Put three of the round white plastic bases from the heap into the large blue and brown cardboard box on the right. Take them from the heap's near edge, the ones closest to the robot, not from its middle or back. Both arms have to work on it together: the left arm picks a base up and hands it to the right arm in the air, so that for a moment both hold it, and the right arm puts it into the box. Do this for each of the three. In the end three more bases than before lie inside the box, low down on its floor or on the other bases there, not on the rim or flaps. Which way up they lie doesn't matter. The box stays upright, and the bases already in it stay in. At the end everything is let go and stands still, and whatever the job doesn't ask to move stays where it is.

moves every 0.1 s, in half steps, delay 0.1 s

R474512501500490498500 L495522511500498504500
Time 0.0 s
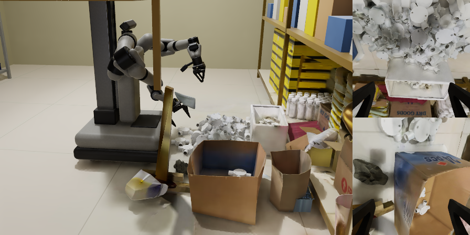C520 R509660657556582493582443493089e444568610 L540623735529596494513502599089e476585808

R444526502498482498500 L492544523501496508500
R445526492498488500500 L492540523501496508500
R472514483495490494500 L491546527503496508500e483474508
R481512488495484490500 L489556531503496508500e481470510
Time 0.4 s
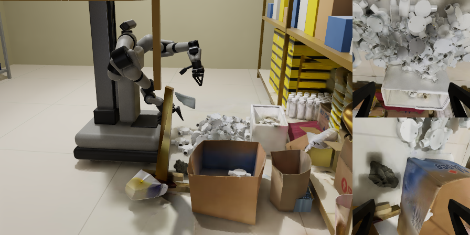C520 R501665659557582500582443502089e441567610 L537630738523597494512503599089e475586809

R470520487496486498500 L493544533503496506500
R480516486496488498500 L500542534503494506500
R491510489493488495500 L490558535503494510500
R485514490494488497500 L488560536503494510500
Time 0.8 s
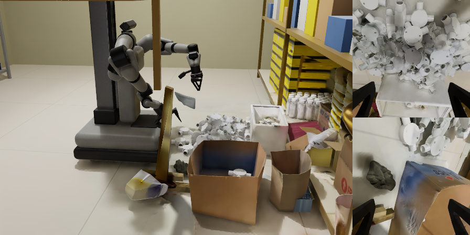C520 R497668658559581504580441512089e440566610 L535639742519598495510503599089e472583811

R488514497496488496500e485512494 L486560536501494508500
R496510502495486492500e487516493 L484564536501496510500e487502505
R486516498496492498500 L484566540503496510500
R483516496496494500500 L484562538503496510500
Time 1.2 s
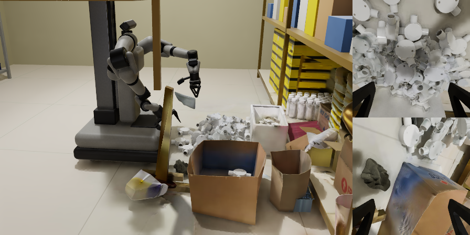C520 R497670659562578507575438522089e439568610 L531652748512599496507503600089e469585812

R491512495496492496500 L484562538503494508500
R494510501497490494500 L482566540503494510500
R497508510497492494500e493518495 L482568538503494510500
R500506516497492494500e495522492 L482568538503494510500
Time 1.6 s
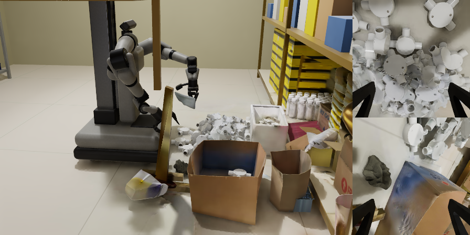C520 R496672658564576509572437528089e439569610 L528664754506600497503503600089e468588813

R497506508498496496500 L480566536501496508500
R495506494498498496500 L478566537501496508500
R502504500497498494500 L478568537503496508500
R504504504497498494500 L480564536503494508500
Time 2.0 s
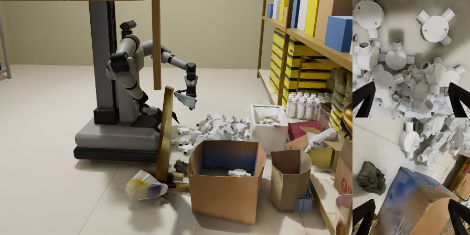C520 R496673660566574511568434532089e440573609 L523677760500600498500502600089e466593813

R507502513499498492500 L479564532501494508500
R512502521499496492500e506528495 L479566530501496506500
R510502519499496494500e502528496 L483558526501496506500
R508504515502500496500 L484558524501496506500
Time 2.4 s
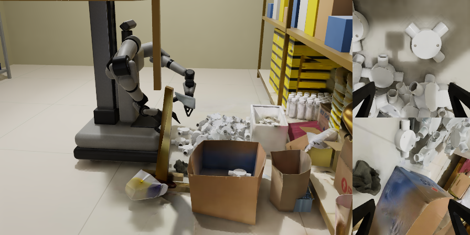C520 R499673662570571511564431534089e441576608 L519689766494600498497501600089e464598813

R505506512502502496500 L487560526
R509502513 L488552521502498502500
R516500520503502494500 L488546515
R516500518504502496500 L495540511500498502500
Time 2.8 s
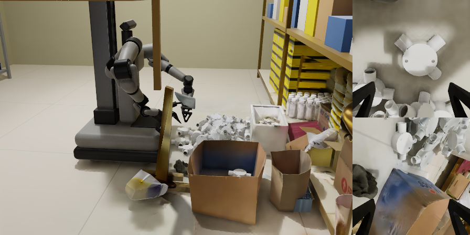C520 R500674664571569511563430534089e443580608 L515700770492600499495501600089e463604812

R512502521506502495500 L495538513
R507504513 L497530510
R507504513 L501522506
R507504513504502500500 L503520506
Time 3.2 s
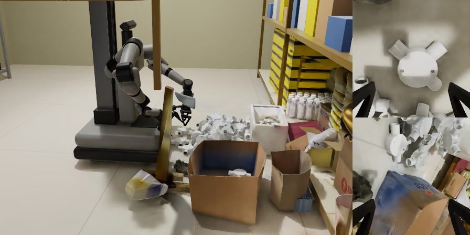C520 R502674666573567511561428532089e444584608 L514706771491600498494501600089e462609811

R509502513e496522498 L505518506
R505504512504502500500e494522497 L505516506
R499504508 L504514504
R498506496500504500500 L502516504
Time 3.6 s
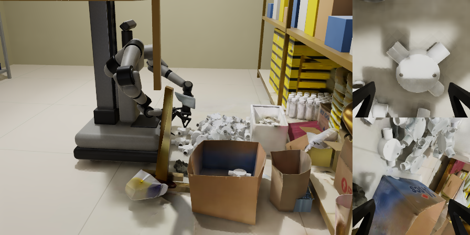C520 R505674669575565513560426530089e445587608 L514710771491600498494501600089e462611810

R502502498500504500500 L503516506
L505508506
L505502506
L505500508
